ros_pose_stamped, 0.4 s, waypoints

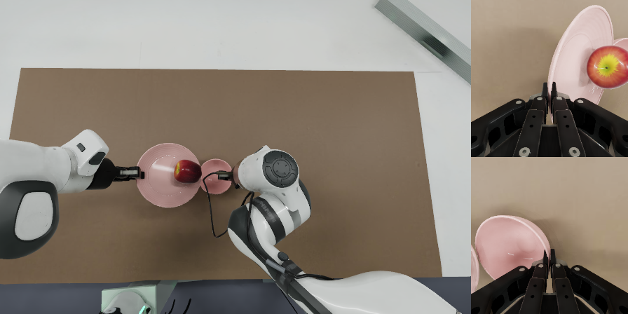R 504 2 64, 2 26 -97, -6 -96 -26, 5. L 503 269 170, 2 -30 -95, 6 -95 31, 6. Camera 465 3 759, 16 -2 -99, 0 -100 2
right_pose: {position: {x: 0.5038, y: 0.0017, z: 0.0638}, orientation: {x: -0.991, y: 0.033, z: -0.004, w: 0.131}}
right_gripper: {position: 0.0054}
left_pose: {position: {x: 0.5032, y: 0.2690, z: 0.1705}, orientation: {x: 0.987, y: 0.032, z: 0.005, w: 0.154}}
left_gripper: {position: 0.0060}

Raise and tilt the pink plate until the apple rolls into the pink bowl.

right_pose: {position: {x: 0.5220, y: 0.0023, z: 0.0642}, orientation: {x: -0.991, y: 0.033, z: -0.005, w: 0.132}}
right_gripper: {position: 0.0003}
left_pose: {position: {x: 0.5047, y: 0.2591, z: 0.1961}, orientation: {x: 0.997, y: 0.034, z: 0.003, w: 0.075}}
left_gripper: {position: 0.0000}
